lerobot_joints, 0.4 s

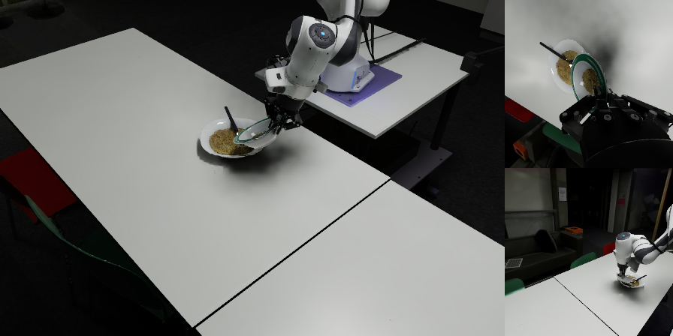R joints 14 14 10 -126 -31 131 33, 508 155 151, 7 -35 -94, -22 91 -35, 13. Camera 1289 896 909, -52 -56 -65, -73 68 0
{"j1.pos": 14.5, "j2.pos": 14.1, "j3.pos": 9.5, "j4.pos": -125.9, "j5.pos": -30.7, "j6.pos": 131.4, "j7.pos": 32.8, "grip.pos": 15}

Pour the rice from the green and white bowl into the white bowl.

{"j1.pos": 10.1, "j2.pos": 12.5, "j3.pos": 9.3, "j4.pos": -127.5, "j5.pos": -23.4, "j6.pos": 135.9, "j7.pos": 25.5, "grip.pos": 0}
